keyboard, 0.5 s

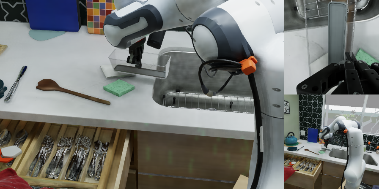R -13 661 1039, 9 96 25, -27 26 -92, 3. Camera 1002, 0 61 80, 100 0 0

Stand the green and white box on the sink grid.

> d114 f2 w67 q4 x3
